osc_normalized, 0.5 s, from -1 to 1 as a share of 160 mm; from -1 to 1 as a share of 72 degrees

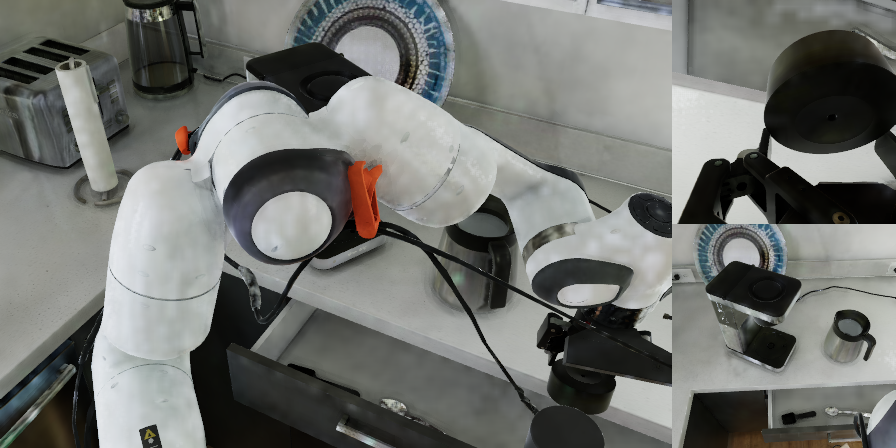R 592 152 92, 2 17 -99, -96 29 3, 85. Camera 193 -501 909, 4 78 -63, 100 -5 0

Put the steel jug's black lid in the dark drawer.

[0.047, -0.101, -0.658, -0.021, -0.010, -0.091, -0.08]
